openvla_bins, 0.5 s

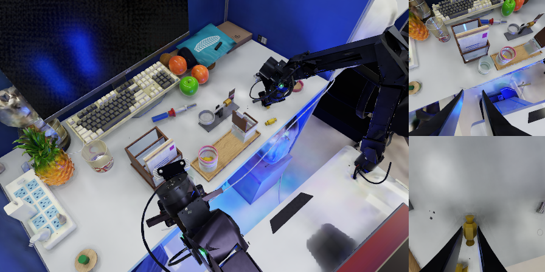R 243 -130 996, -14 28 95, 91 -35 23, 21. L -57 146 601, -26 -5 96, 91 -34 23, 31. Camera 766, 0 -56 -83

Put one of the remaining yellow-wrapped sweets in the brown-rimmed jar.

110 126 76 128 104 92 23 128 128 128 128 128 128 94
